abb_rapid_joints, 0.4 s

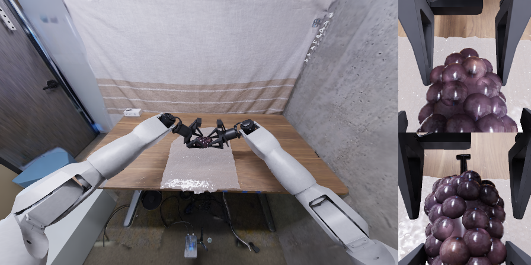R joints -40 -26 36 80 -17 -21 71, 655 0 156, -1 90 -43, 100 1 0, 61. L joints 58 41 -62 -83 33 23 62, 656 46 160, 0 -79 -61, -100 0 0, 88. Torso joints -275. Base. Camera 155 61 639, 77 0 -64, 0 -100 0
T_ROB_R: MoveAbsJ [-40.0,-26.1,35.7,80.1,-16.7,-21.4,70.8], vmax, fine, tool0;
T_ROB_R: g_MoveTo 61.0;
T_ROB_L: MoveAbsJ [58.3,41.0,-62.2,-83.0,32.8,22.7,61.7], vmax, fine, tool0;
T_ROB_L: g_MoveTo 88.2;
Set_torso [-275.0];
Set_base [0.0,0.0,0.0];

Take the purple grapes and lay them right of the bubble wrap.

T_ROB_R: MoveAbsJ [-34.1,-31.2,30.2,87.7,-17.7,-26.1,65.2], vmax, fine, tool0;
T_ROB_R: g_MoveTo 19.9;
T_ROB_L: MoveAbsJ [58.3,45.5,-60.7,-83.5,34.6,19.5,66.0], vmax, fine, tool0;
T_ROB_L: g_MoveTo 89.9;
Set_base [0.1,0.0,0.0];
